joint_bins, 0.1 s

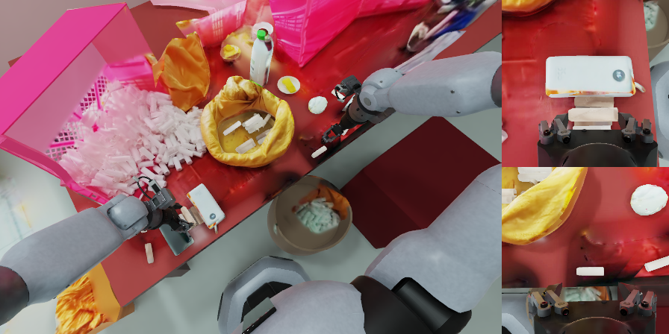R joints -81 -45 1 104 125 -29 -14, 356 -511 153, 17 0 -98, -1 -100 0, 85. L joints 126 74 -56 -97 -84 11 20, 443 44 56, 1 -32 -95, -100 -2 0, 71. Camera 173 -32 907, 31 -23 -92, -59 -81 0

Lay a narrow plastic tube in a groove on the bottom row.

128 128 128 128 128 128 128 241 133 125 124 130 134 132 128 168
